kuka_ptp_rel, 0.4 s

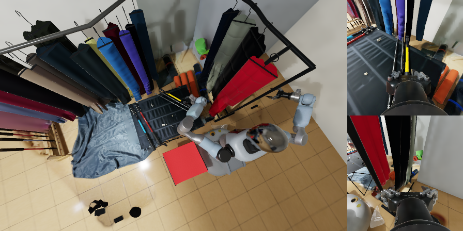R joints -112 40 107 92 30 -25 -80, 294 -580 212, 71 39 -59, 48 -88 0, 104. L joints 141 60 -91 -91 -148 -19 -72, 628 221 65, 54 37 -76, 56 -83 0, 34. Camera 219 509 1412, 21 -9 -97, -42 -91 0

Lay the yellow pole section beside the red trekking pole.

L: PTP_REL {A1 0.46, A2 0.87, A3 -0.03, A4 0.07, A5 0.03, A6 -0.86, A7 -0.34}
L: GRIP(35.3)
